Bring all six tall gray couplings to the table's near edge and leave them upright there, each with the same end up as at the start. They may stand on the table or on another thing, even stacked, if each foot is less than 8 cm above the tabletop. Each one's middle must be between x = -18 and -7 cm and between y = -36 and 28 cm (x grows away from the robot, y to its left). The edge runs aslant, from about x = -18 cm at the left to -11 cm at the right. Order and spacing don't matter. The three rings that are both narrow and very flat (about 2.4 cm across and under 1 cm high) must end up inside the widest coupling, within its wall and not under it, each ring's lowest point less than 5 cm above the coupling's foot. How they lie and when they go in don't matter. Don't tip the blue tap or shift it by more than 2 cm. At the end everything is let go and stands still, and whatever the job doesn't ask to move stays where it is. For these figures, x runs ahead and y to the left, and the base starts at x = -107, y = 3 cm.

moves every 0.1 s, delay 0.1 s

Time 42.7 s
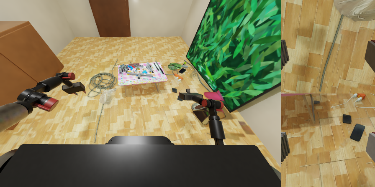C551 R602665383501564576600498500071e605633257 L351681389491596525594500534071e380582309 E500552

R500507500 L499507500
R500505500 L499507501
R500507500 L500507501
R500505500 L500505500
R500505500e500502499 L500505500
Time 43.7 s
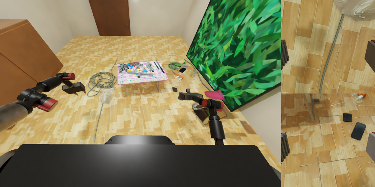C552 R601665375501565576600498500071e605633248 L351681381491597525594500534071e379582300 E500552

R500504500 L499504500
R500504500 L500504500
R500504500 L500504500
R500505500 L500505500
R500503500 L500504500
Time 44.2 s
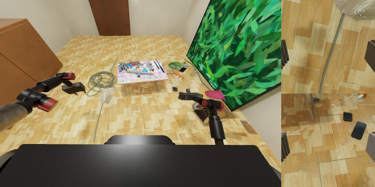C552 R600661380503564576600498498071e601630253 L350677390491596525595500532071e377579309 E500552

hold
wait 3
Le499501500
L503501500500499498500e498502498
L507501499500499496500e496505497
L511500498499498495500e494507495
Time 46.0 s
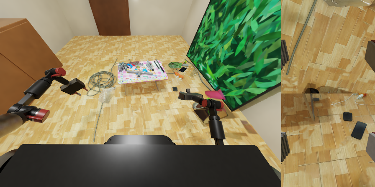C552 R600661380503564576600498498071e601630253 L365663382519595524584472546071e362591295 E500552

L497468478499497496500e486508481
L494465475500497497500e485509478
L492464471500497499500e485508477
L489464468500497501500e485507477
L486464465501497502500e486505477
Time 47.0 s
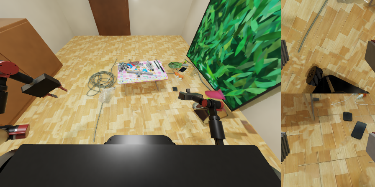C552 R600661380503564576600498498071e601630253 L354624347510596527579476556071e347596273 E500552

L485475459501497510500e491499481
L487478460500497510500e491498483
L488480462500497510500e492497484
L488482466501497510500e493497486
L490485469501498510500e495498487
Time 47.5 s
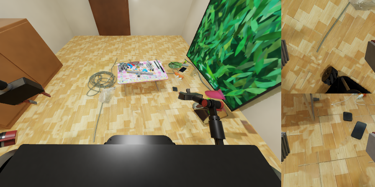C552 R600661380503564576600498498071e601630253 L346611326490595529579490560071e341595265 E500552

L492487473501498509500e496498489
L492489477501498507500e497498491
L494492482500498506500e497498493
L496495487500498504500e498498495
L498497493e500500496
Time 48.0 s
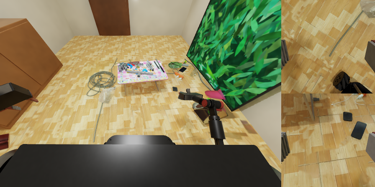C552 R600661380503564576600498498071e601630253 L342606315477593529577499563071e339594261 E500552

L499499497e501501498
hold
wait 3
B505501496
B510501492
B514502488
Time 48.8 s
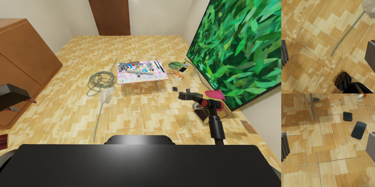C552 R600661380503564576600498498071e602630254 L342605314477593529577499564071e339594262 E500552

B517502487
B518503486
B519503485
B519503485
B519503486
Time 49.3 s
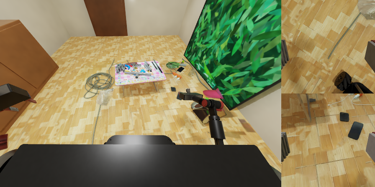C553 R601664381504564576600498497071e601632254 L342608318478593529578499563071e338596265 E500552

B519503486
B518503486
B518504486
B518504485
B518504485
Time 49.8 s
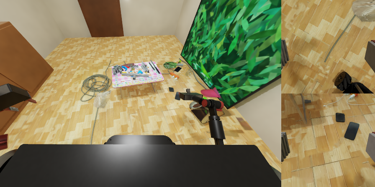C552 R603668379503564576600498498071e604636252 L344612313477593529577499564071e341600260 E500552

B519503485
B519503485
B519503486
B518503486
B518503486
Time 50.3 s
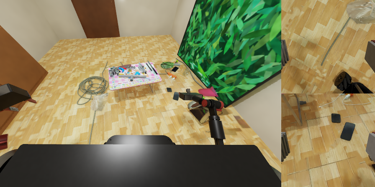C553 R604667379503564576600498498071e605635253 L345611313477593529577499564071e342599259 E500552

B518503486
B518503485
B518504485
B518504485
B518504486
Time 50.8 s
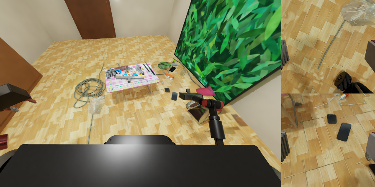C552 R601664380503564576600498498071e602632254 L343608314477593529577499564071e340596260 E500552

B519503486
B519503486
B519503485
B519503485
B518503485
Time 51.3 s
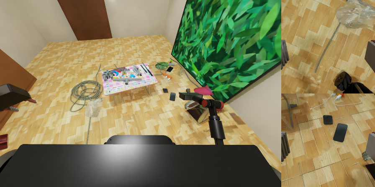C551 R602664381504564576600498497071e602632254 L343608318477593529578499563071e339596264 E500552

B518503486
B518502486
B518502486
B519502486
B519502485
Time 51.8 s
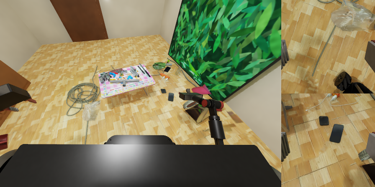C552 R600667383503564576600498498071e601635256 L342611317477593529577499564071e339600263 E500552

B519502485
B519502485
B518502486
B518501486
B518501486
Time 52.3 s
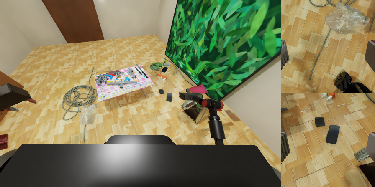C552 R602669383503564576600498498071e603637257 L344613318477593529577499564071e341601264 E500552

B519501485
B519502485
B519502486
B519502486
B519502486
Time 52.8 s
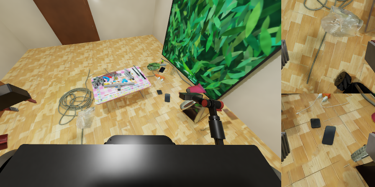C552 R601662380503564576600498498071e602631254 L342606316477593529577499563071e339595262 E500552

B519501485
B519501485
B519501485
B519502486
B518502486
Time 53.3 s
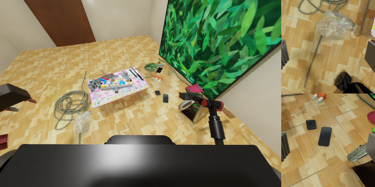C553 R605667380503564576600498498071e607635253 L347611314477593529577499564071e344599260 E500552

B518502486
B518502485
B519502485
B519502485
B519502485
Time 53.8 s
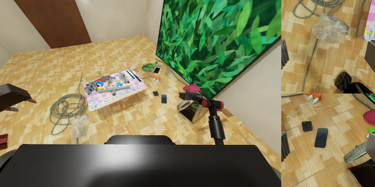C552 R598667383503564576600498498071e600636257 L340611317477593529577499564071e337600263 E500552

B519501486
B519501486
B519501486
B519502485
B519502485
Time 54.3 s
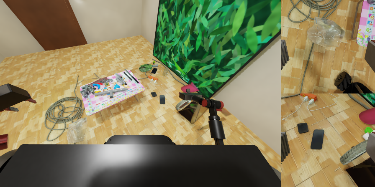C553 R603667378503564576600498498071e604635251 L344611311477593529577499564071e341599258 E500552

B519502485
B519502486
B518502486
B518502486
B518502485
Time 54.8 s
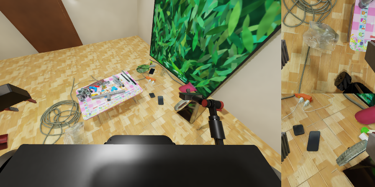C552 R602665381502564576600498498071e604634254 L344609314477593529577499564071e341598260 E500552

B519501485
B519501485
B519501486
B519502486
B519502486
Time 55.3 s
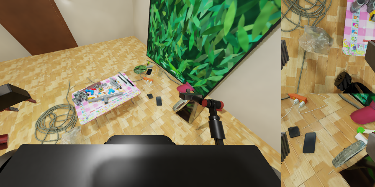C552 R602665382503564576600498498071e603634255 L343609316477593529577499564071e340598262 E500552

B519502486
B519502485
B519502485
B519502485
B519502486
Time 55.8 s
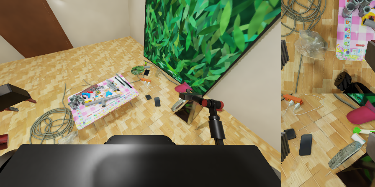C552 R602665381502564576600498499071e604633255 L344609314477593529577499564071e341597260 E500552

B519502486
B518502486
B518502485
B518502485
B519502485
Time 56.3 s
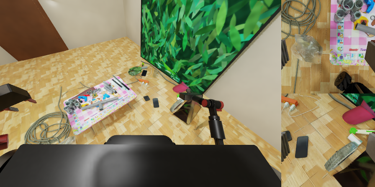C552 R602665383502564576600498499071e605634256 L345609315477593529577499564071e342598261 E500552

B519502486
B519502486
B519502486
B519502485
B519501485
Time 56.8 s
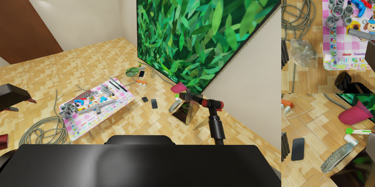C552 R605664382502564576600498499071e607632255 L347608314477593529577499564071e344596261 E500552

B519501485
B519502485
B519502486
B519502486
B519502486
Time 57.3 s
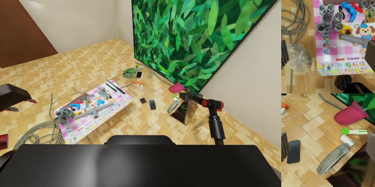C552 R601662380502564576600498499071e603630254 L344606313477593529577499564071e341594260 E500552

B519502486
B519502486
B519502485
B519502485
B519502485
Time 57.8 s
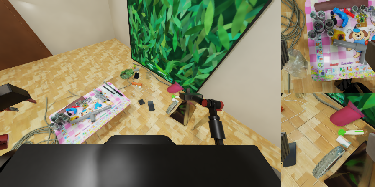C552 R606668380503564576600498497071e607636253 L348612315477593529577499563071e344601262 E500552

B519502486
B519502486
B518502486
B513501490
B509501493
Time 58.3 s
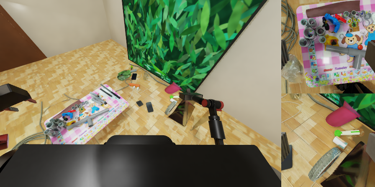C553 R602667378503564576600498497071e603636251 L344611314477593529577499563071e340600259 E500552

hold
hold
hold
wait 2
L501503503e500502500
L502508509499502498500e502504501
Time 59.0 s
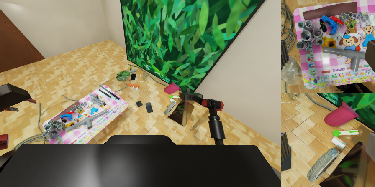C552 R602665382502564576600498499071e605633255 L345609313477593529576499564071e343598259 E500552

L503516516498504496500e505506503
L505523522496505494500e507509504
L506531527495506492500e509510507
L507539532495507492500e511512507
L507547532495508492500e513513508
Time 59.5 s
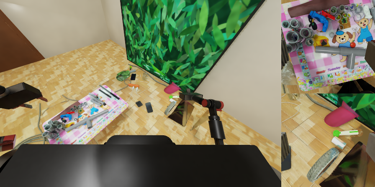C552 R602665382502564576600498499071e605633255 L348623325491597523583495556071e347602262 E500552

L507553532495509493500e515514509
L507559530494509495500e516513511
L508563525494510497500e516513511
L509566520494511498500e517513511
L508566514493512499500e517511511
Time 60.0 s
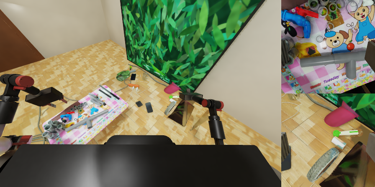C552 R602665382502564576600498499071e605633255 L351656340502599513592493539071e354609266 E500552

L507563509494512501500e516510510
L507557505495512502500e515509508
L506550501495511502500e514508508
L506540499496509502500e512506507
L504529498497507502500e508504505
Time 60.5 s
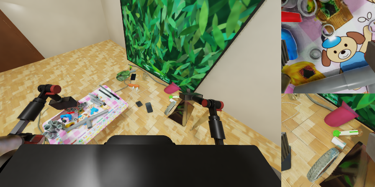C552 R602665382502564576600498499071e605633255 L355685342501600502598499519071e362613271 E500552

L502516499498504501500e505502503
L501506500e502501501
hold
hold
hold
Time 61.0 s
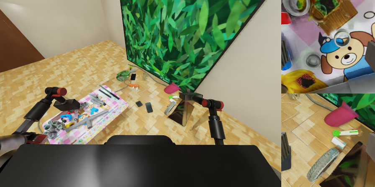C552 R602665382502564576600498499071e605633255 L356689342500600500599500515071e364614272 E500552

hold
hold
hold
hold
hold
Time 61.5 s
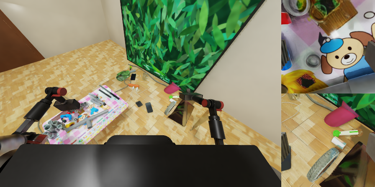C552 R602665382502564576600498499071e605633255 L356689342500600500599500515071e365615271 E500552

L512501498e506506497
L537502492500501500500e519518492
L553501487e529525488
L542501488e524520490
L519501494e511509495
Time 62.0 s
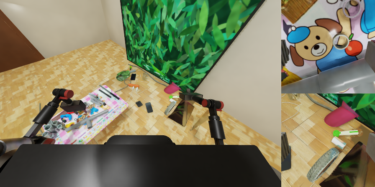C552 R602665382502564576600498499071e605633255 L374689339501600501599499514071e371620269 E500552

L503500499
hold
hold
hold
L500502500500499500468
L500504499500499500468
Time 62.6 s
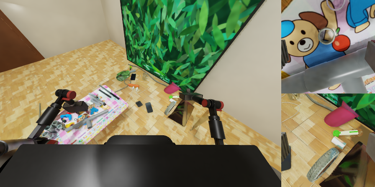C552 R602665382502564576600498499071e605633255 L374689338501600500599499514062e374622268 E500552

L500504499500500500477
L500504499500500500489
L500505499
L500505499
L500504500
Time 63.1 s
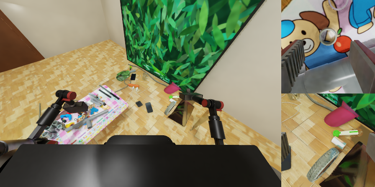C552 R602665382502564576600498499071e605633255 L374691338500600501599500515040e374623267 E500552

L500504500
L500504499
L500503499
L500504500
L500504500
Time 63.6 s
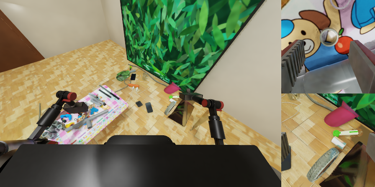C552 R602665382502564576600498499071e605633255 L373692337500600501599500515040e374623267 E500552

L500504500
L500505500
L500504500
L500504500
L500505500
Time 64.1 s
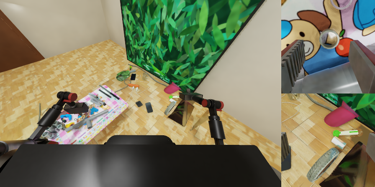C552 R602665382502564576600498499071e605633255 L373694337500600501599500515040e374623267 E500552

L500505500
L500504500
L500504501
L500504500
L500504500
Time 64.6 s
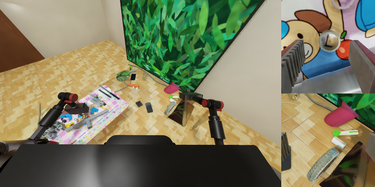C552 R602665382502564576600498499071e605633255 L373696337500600501599500515040e375623267 E500552

L500504500
L500504500
L500505500
L500505500
L500504500
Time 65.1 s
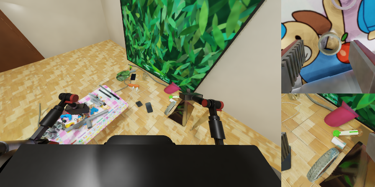C552 R602665382502564576600498499071e605633255 L373698337500600501599500515040e375623267 E500552

L500504501
L500504500
L500504500
L500504500
L500503500
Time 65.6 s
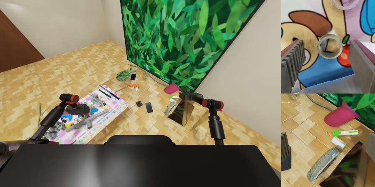C552 R602665382502564576600498499071e605633255 L373700337500600501599500515040e375624267 E500552

L500503500
L500503500
L500503500
L500503501
L500503500
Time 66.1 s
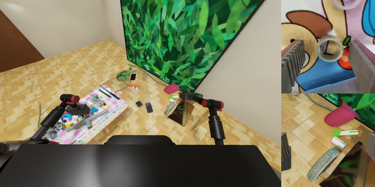C552 R602665382502564576600498499071e605633255 L373701337500600500599500515040e375624267 E500552

L500503500
L500504500
L500503500
L500503500
L500503500
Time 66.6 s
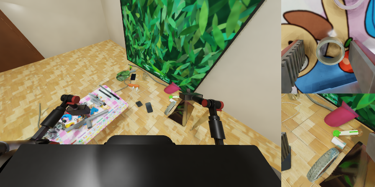C552 R602665382502564576600498499071e605633255 L373702337500600501599500515040e376624267 E500552

L500503501
L500501501
L500500500
L500500500
hold
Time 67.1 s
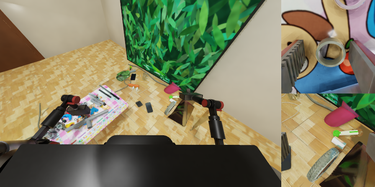C552 R602665382502564576600498499071e605633255 L373703337500600501599500515040e376624267 E500552

hold
L501500500
L503499500
L502499500500500500475
L500500500500500500475
L500501500500500500484
L500501500500500500493
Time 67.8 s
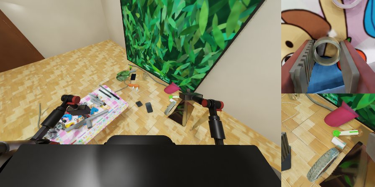C552 R602665382502564576600498499071e605633255 L374703337500600500599500515022e376624267 E500552

L500500500500500500493
L500500500500500500493
L500493500
L500486500
L500478500
L500472500
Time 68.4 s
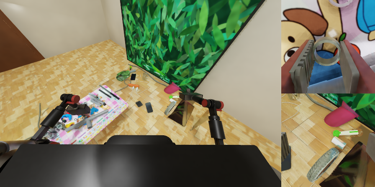C552 R602665382502564576600498499071e605633255 L374697337500600500599500515022e375623267 E500552

L500469500
L500469500
L500483500
L500497501
hold
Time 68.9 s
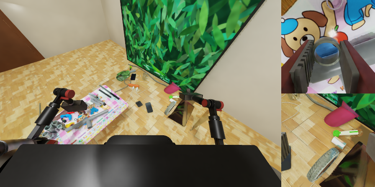C552 R602665382502564576600498499071e605633255 L374685338500600501599500515022e374623267 E500552

hold
hold
L508503494499500501490e504504496
L528508479498500502490e513514485
L550511463499499502504e524523471
L562510451500498501500e531526460
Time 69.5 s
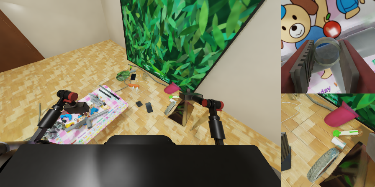C552 R602665382502564576600498499071e605633255 L386688329498600499599502516022e379626262 E500552

L564503449501496499490e533523458
L553498454501494498490e529517462
L532497469500495498504e519510475
L513499488e508504490
L502501498500500499490
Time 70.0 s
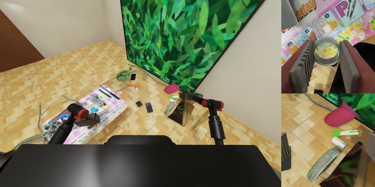C552 R602665382502564576600498499071e605633255 L408687310500600500597500524022e390634247 E500552

hold
L500500500500500500504
L500500500500500500490
L500500500500500500493
L500507500500500500494
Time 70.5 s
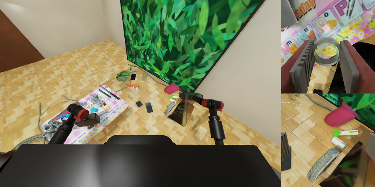C552 R602665382502564576600498499071e605633255 L408687311500600500597500524022e391635246 E500552

L501513500500500500493
L500514500
L500514500
L500514500
L500514500
